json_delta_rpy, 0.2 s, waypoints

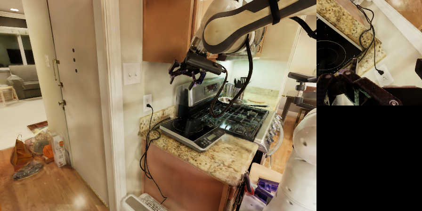R 461 -74 389, 46 -10 -88, 70 65 29, 88. Camera 134 526 533, 56 -76 -33, -80 -60 3

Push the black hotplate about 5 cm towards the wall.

{"arm": {"position": {"x": 2.2, "y": -1.1, "z": -0.5}, "rotation": {"roll": 0.9, "pitch": -0.1, "yaw": -0.6}, "grip": 1.00}}
